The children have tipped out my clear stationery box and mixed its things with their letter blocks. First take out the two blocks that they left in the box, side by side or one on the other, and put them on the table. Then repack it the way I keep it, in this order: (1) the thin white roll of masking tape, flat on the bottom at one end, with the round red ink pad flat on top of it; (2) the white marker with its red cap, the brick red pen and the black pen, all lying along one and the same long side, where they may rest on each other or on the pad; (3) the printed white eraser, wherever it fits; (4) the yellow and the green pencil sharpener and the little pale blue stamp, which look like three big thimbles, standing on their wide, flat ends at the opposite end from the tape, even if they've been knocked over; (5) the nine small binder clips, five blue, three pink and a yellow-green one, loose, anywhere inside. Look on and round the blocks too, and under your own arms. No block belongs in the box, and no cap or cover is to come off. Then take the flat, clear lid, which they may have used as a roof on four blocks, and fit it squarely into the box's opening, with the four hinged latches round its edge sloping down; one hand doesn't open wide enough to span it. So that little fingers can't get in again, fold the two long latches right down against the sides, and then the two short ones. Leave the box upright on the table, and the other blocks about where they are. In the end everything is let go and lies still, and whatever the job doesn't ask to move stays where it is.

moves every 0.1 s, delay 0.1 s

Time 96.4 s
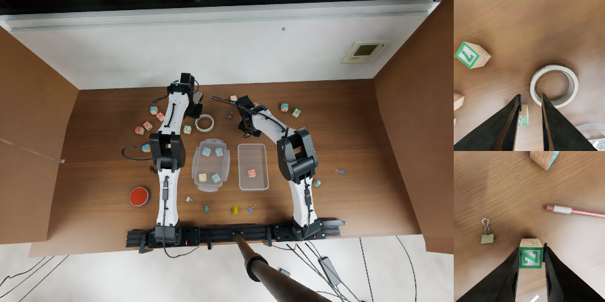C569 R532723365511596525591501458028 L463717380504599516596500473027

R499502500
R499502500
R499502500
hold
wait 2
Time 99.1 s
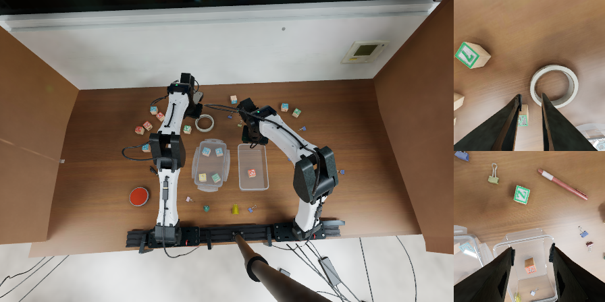C569 R532702341508599514599494486049 L463717380504599516596500473027

R494486462496483503500
R494486461495482503500
R494487458495482503500
R494488461496484503500
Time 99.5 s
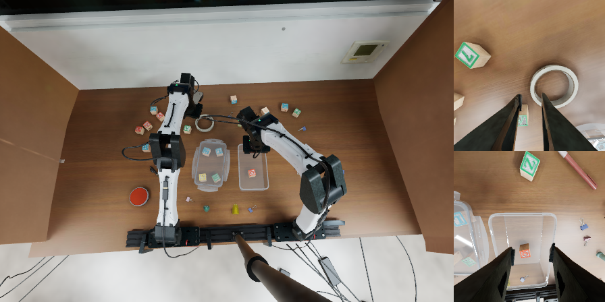C569 R531701330506600508600494503049 L463717380504599516596500473027

R493494461496483505500
R494500462496483505500
R494503464496484505500
R493507477498489505500
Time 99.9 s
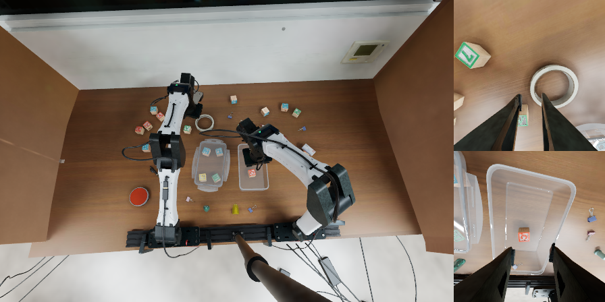C569 R531703317504600501598496520049 L463717380504599516596500473027

R494509488500493505500
R495510493500496504500
R496508493500497503500
R496507494500498502500
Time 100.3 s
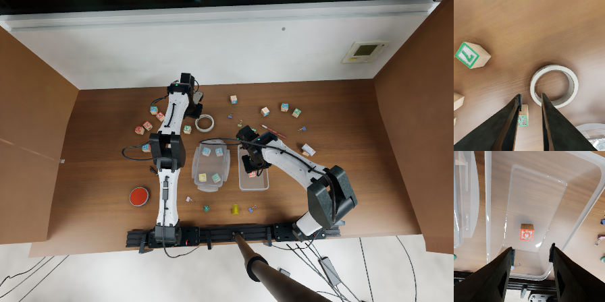C569 R530709314501600500596499526049 L463717380504599516596500473027

R497506494
R497506494
R497507494
R497507494
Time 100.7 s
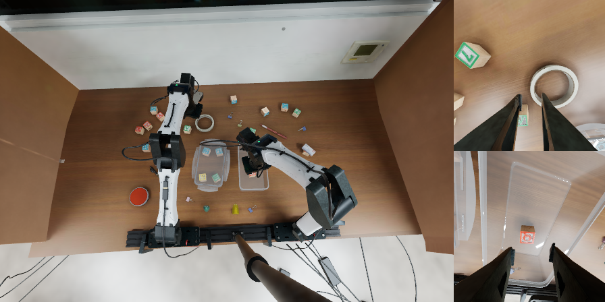C569 R530711314501600501596499526049 L463717380504599516596500473027

R497508494
R497505494
R497503494
R496500495
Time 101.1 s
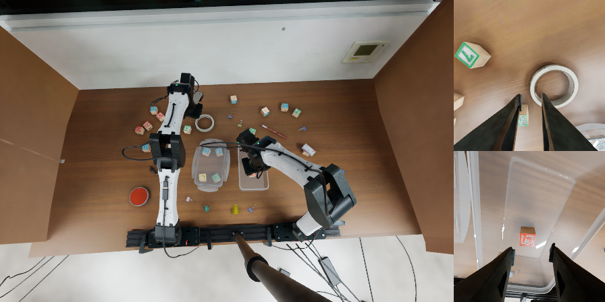C569 R530713313501600501596499527049 L463717380504599516596500473027

R496500496
R496500496
R497500496
R497500496
R498500497
hold
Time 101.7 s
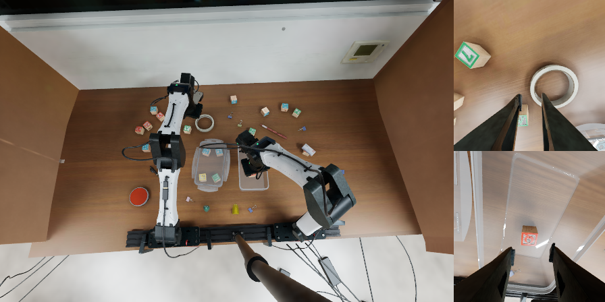C569 R530713312500600500596500528049 L463717380504599516596500473027

hold
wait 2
R500507500500501500500
R500514500500503500500
R501518499500504500500
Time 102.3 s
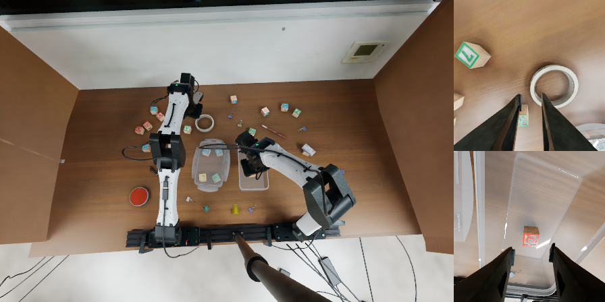C569 R529714313499600501596500528049 L463717380504599516596500473027

R502519498499505499500
R502516498498505499500
R501513499498505499500
R501511499499504499500
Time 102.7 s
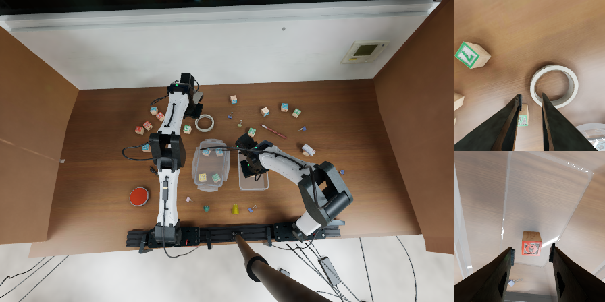C569 R529720312499600501597501524049 L463717380504599516596500473027

R502511499499504499500
R502511499499504499500
R502511499499504499500
R502508499499503499500
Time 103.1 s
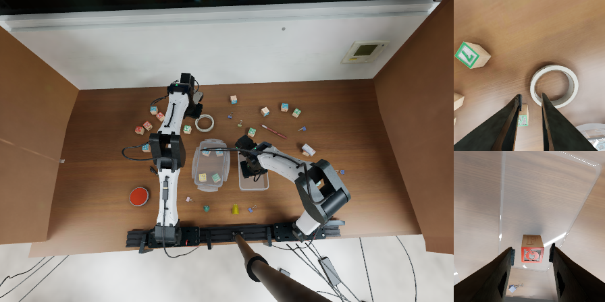C569 R529722313499600501598501522049 L463717380504599516596500473027

R502505499499503499500
R501503499
R501503499
R501503500
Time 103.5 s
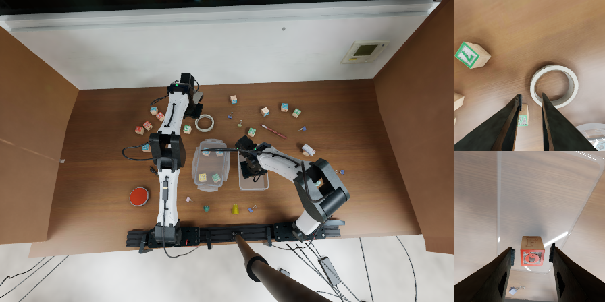C569 R529723312499600501598501520049 L463717380504599516596500473027

R501503500
R501502500
hold
hold
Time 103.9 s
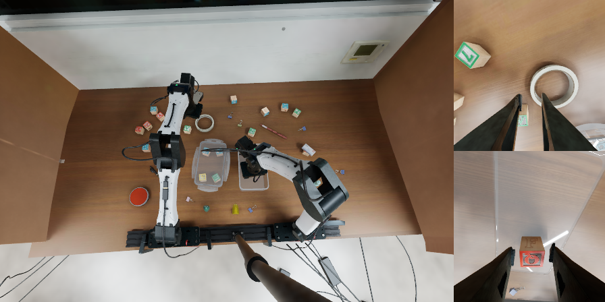C569 R529724312500600500598500519049 L463717380504599516596500473027

hold
R500500500500500500470
R500500501500500500470
R498485503500500500485
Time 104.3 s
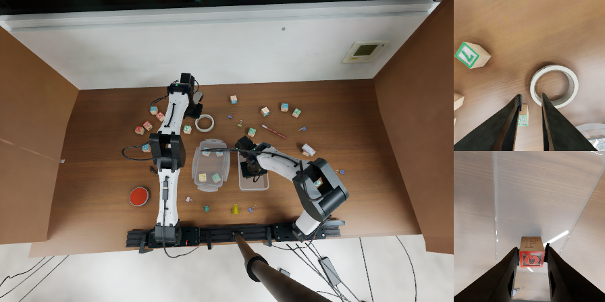C569 R529724312500600500598500519029 L463717380504599516596500473027

R497470504501500501491
R494462509503500502491
R490452514506500505491
R491444513507500505490
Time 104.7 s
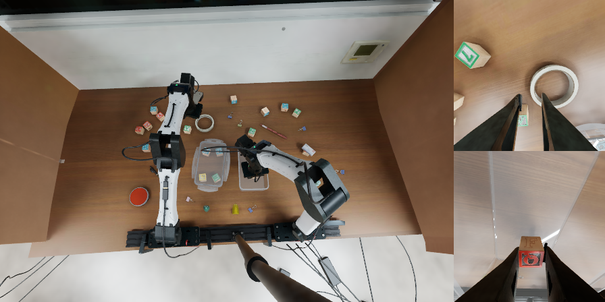C569 R530718311503600496598498519029 L463717380504599516596500473027

R492441511507500505490
R492452511507500505490
R503457512506500505490
R515459512505501503490
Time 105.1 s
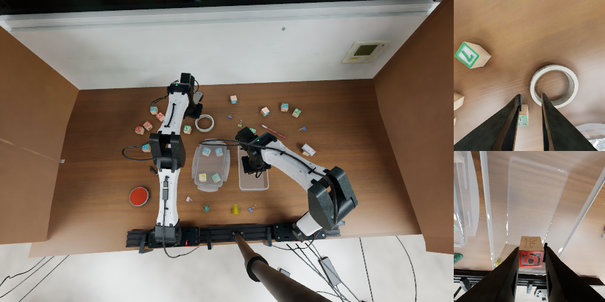C569 R530706312501600498598499519029 L463717380504599516596500473027

R523456514505501503490
R516463515507500504490
R521475514506498504490
R531486511504498502490
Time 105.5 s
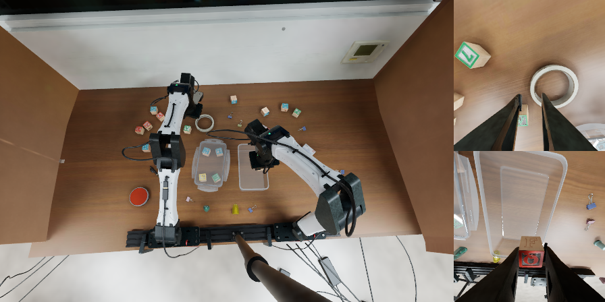C569 R537698313500600498599500516029 L463717380504599516596500473027

R541490509502499501490
R535493503
R535494502501497500490
R538494504502497500490
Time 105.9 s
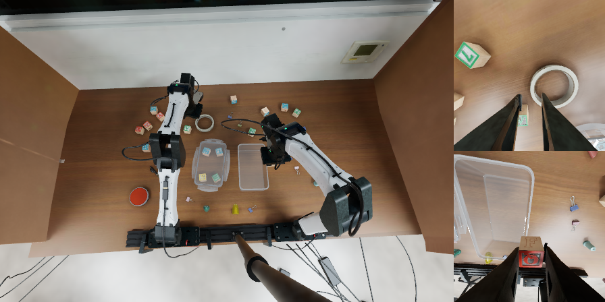C569 R548698317500600498599501513029 L463717380504599516596500473027

R544493506502498500490
R535492504503497500490
R534491506503496500490
R537489508504496500490
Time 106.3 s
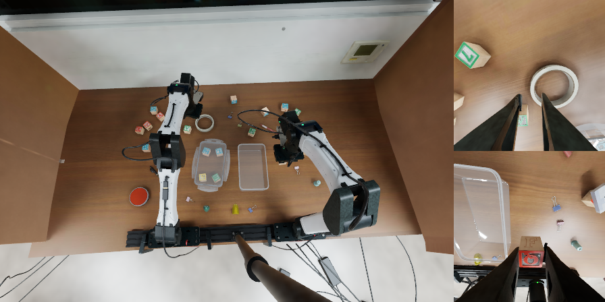C569 R560697319499600498599501511029 L463717380504599516596500473027

R542488512505497500490
R533487511505497500490
R533487512505496500490
R537487514505497499490
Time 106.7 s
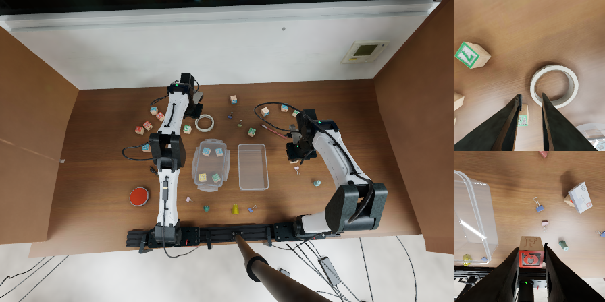C569 R572697321499600498600501509029 L463717380504599516596500473027

R543488515505497499490
R535490513503497499490
R535492512502496499490
R538491513503497499490
